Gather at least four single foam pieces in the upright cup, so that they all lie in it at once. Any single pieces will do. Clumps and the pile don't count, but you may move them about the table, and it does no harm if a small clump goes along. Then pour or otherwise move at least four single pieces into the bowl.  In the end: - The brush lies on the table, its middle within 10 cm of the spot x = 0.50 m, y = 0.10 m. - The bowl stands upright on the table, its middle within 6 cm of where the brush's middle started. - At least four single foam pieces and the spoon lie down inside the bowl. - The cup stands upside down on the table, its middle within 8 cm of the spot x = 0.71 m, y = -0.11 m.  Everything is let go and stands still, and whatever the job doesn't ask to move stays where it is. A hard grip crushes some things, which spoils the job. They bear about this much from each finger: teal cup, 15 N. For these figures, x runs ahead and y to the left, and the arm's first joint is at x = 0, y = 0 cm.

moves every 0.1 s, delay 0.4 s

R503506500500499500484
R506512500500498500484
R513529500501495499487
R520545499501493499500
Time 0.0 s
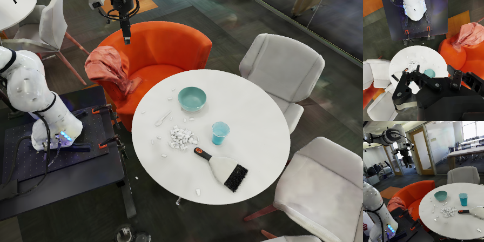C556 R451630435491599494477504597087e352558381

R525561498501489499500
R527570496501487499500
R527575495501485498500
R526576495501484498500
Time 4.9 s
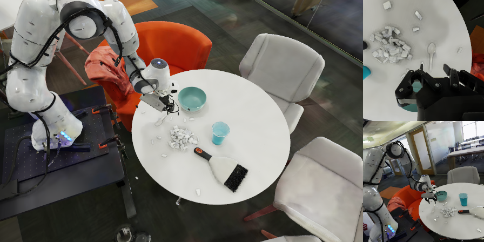C556 R481746434500600500420500560063e428585409

R502526504
R503520503
R503513503
R502510502
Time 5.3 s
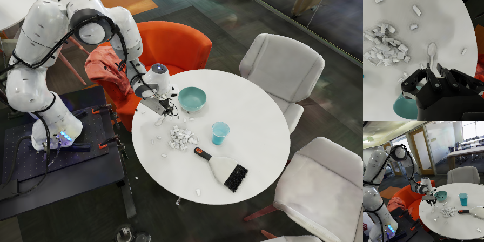C556 R480754435500600501420500560027e432591411

R501508502
R501507501
R501506501
R501506501
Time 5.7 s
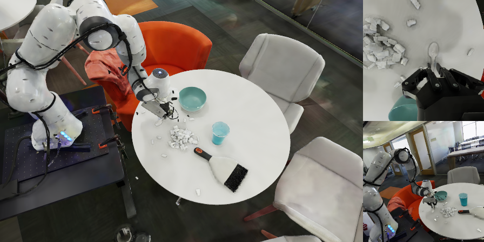C556 R480761435500600501420499560025e436597412

R500506501
R500506501
R500506501
R500506501
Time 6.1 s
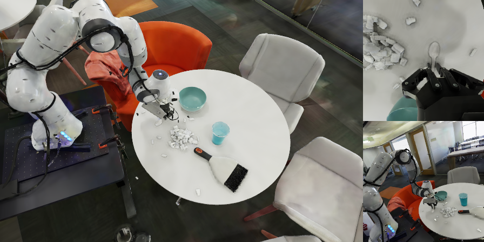C556 R480763435500600501420499560025e437598412

R500506501
R500506500
R500506500
R499506500
R499506500
R499506500
R499506500
R499503500499501500475
R499501500499501500475
R499501500499501500478
R498499499498501500488
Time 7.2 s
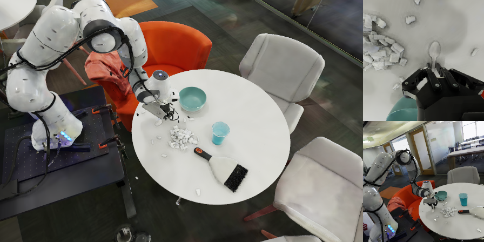C556 R481763436500600501420499560025e437599412

R499498498498501500491
R499498498498501500491
R499492498498501500491
R500485498
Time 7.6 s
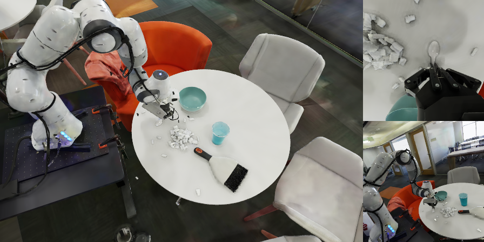C556 R481763436500600502420499559009e437599412

R504466500
R508446501
R514429506
R517418509498502502491
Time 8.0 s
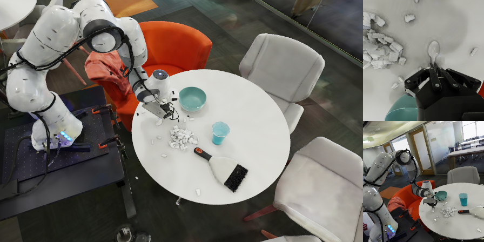C556 R481763437500600502419499559009e437598413

R524421516498501503491
R530429523498501503491
R540449529499502503491
R548466534499502503491
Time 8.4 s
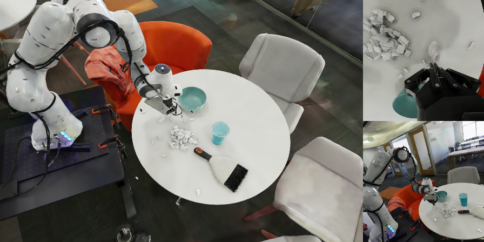C556 R486753439502600502419501559009e433593412

R551488537499502503491
R554504539499501503491
R549519537499501503491
R545527534498501503491
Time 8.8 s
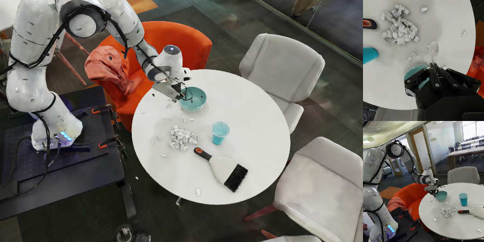C556 R499734446503600501418501558009e428585410

R535530528498502503491
R528528522498502503491
R518522515498502503491
R511515510498502502491
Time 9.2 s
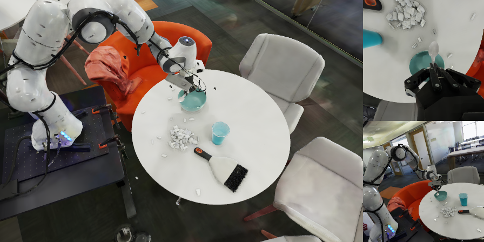C556 R514732456503600502418501557009e432592413

R505506506498501502491
R501499504498501502491
R498495503498501502491
R497494502498501502491
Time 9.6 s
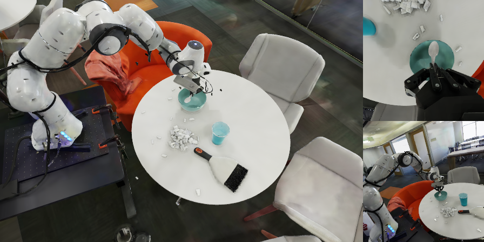C556 R522742461502600502418500557009e438604416

R496494502498501502491
R495494502498501503491
R495495502498501503491
R495495502498501503491
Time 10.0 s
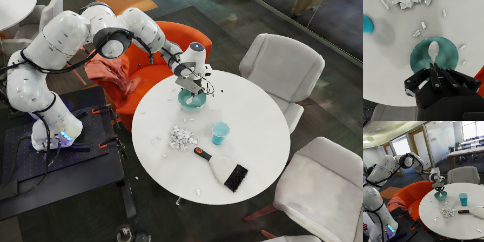C556 R524744462502600502418500558009e439607417

R495495502498501502491
R495495502498501502491
R495495502498501502491
R495495502498501502491
R495495502498501502491
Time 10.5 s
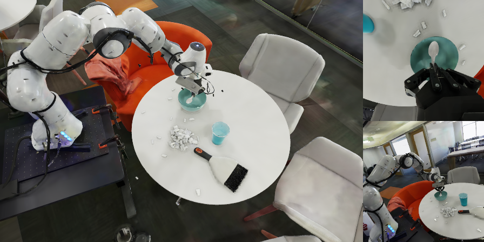C556 R524743462502600502418500558009e439608417

R495495502498501502491
R495495501
R497496500
R498497498
R499497497
R499497497
R499497497
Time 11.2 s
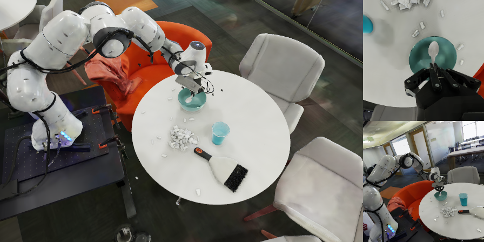C556 R523743463501600501419500558009e439608417

R499497497
R499497497
R499497497
R499497497
R499497498
R499497499
R499498499
R499498499
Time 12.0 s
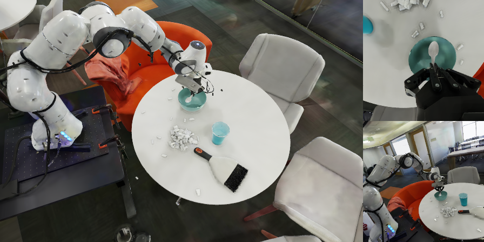C556 R523743463500600501419500558009e439608418

R499502499
R499506499
R498513499
R498517500
R499521500
R500517501
R503516502
R505514503
R506515503
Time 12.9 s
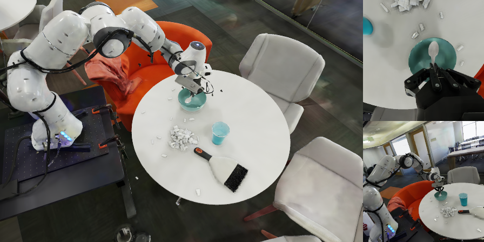C556 R522744462499600500419500558009e439608418

R506516503
R506516504
R507515504
R507512504
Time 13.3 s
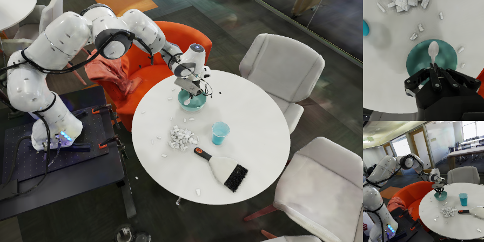C556 R521747462498600499419499558009e440610418

R507510504501500497491
R507508504501500497491
R507507504502500497491
R507507504502500497491
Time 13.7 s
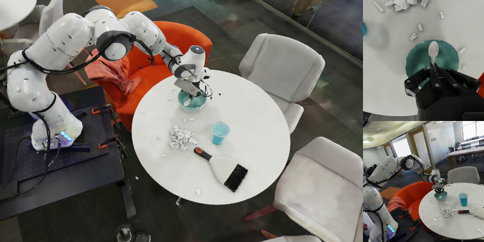C556 R521750462497600499419499558009e440612419

R507507504502500497491
R506507503502500498491
R506507503502500498491
R506508503502500498491
R506508503
R506508503
R506507503
R506507503
R505506503
R505506503
R505505503
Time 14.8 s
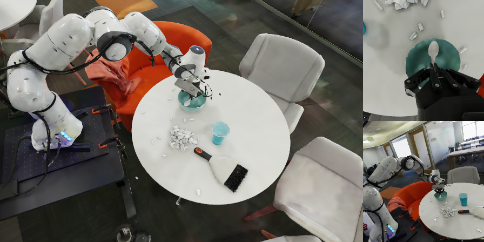C556 R521750462498600499419499558009e440612419

R504505503
R504504503
R504504502
R504504502
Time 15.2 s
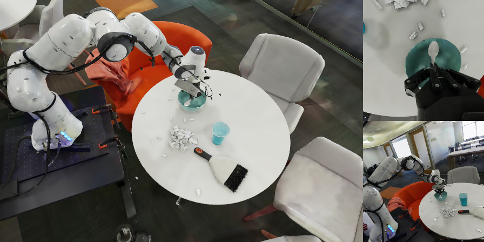C556 R522751462498600499419499558009e441613419

R504504502
R504504502
R504504502
R503504502
R502503501
R501502501
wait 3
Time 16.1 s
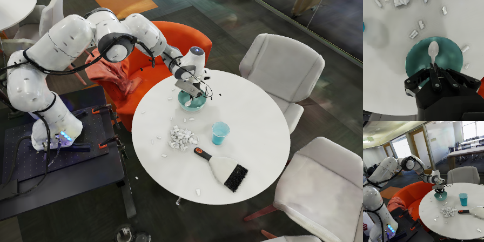C556 R523752462499600499419500558009e441614419

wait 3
R499500501500500500521
R499500501500500500521
R499500501500500500520
R499500501500500500511
hold
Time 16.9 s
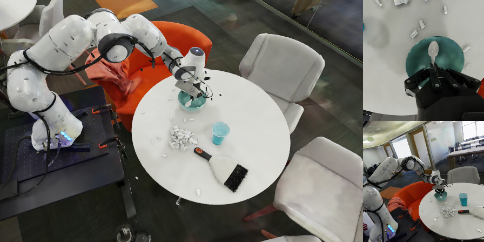C556 R523752462500600500419500559009e441614419

hold
hold
hold
hold
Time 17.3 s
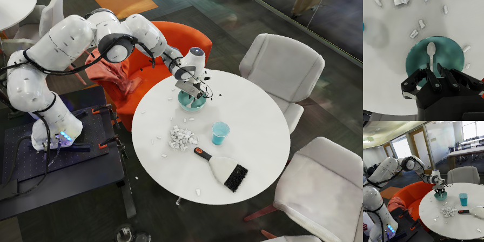C556 R523752462500600500419500559030e441614419

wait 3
R500493500
R500486500
R492473493500497500500
R483460485500494500500
R465456469500487501500
R449457455500481501500
R437463444499478501500
R429469438499476501500
R429476440499477501500
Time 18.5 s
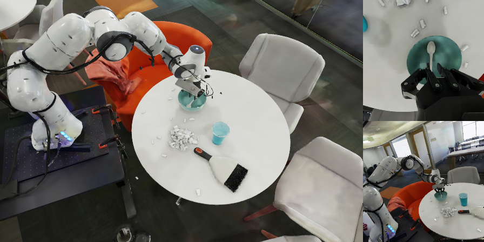C556 R523748462501600500417500556030e440610418

R431481445500478501500
R439490453500481501500
R447497459500483500500
R462506471500488500500
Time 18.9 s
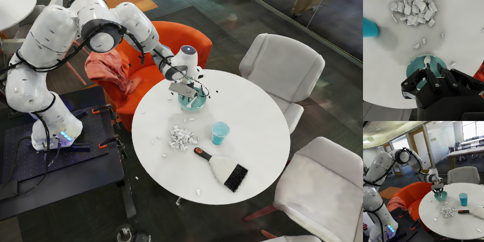C556 R511741449501600500408500538030e436596410

R474513482500492500500
R485512490500495500500
R493511494500497500500
R497507495
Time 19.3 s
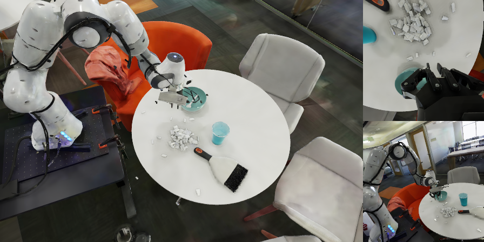C556 R496741436500600500402500521030e432587403

R499504494
R500501494
R501499494
R501499494
